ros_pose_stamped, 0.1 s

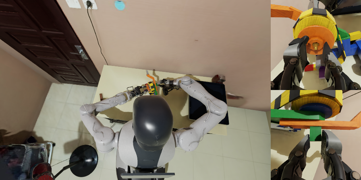R 472 -149 157, 16 87 -47, 62 28 73, 20. L 431 -37 147, 39 -92 1, -87 -37 -34, 24. Camera 26 56 1227, 34 1 -94, -1 -100 -1
right_pose: {position: {x: 0.4715, y: -0.1492, z: 0.1569}, orientation: {x: -0.325, y: -0.794, z: -0.502, w: 0.106}}
right_gripper: {position: 0.0205}
left_pose: {position: {x: 0.4305, y: -0.0370, z: 0.1472}, orientation: {x: 0.509, y: -0.484, z: 0.652, w: 0.287}}
left_gripper: {position: 0.0243}

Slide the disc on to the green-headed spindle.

right_pose: {position: {x: 0.4716, y: -0.1493, z: 0.1569}, orientation: {x: -0.326, y: -0.794, z: -0.502, w: 0.105}}
right_gripper: {position: 0.0000}
left_pose: {position: {x: 0.4315, y: -0.0413, z: 0.1481}, orientation: {x: 0.546, y: -0.440, z: 0.628, w: 0.339}}
left_gripper: {position: 0.0000}
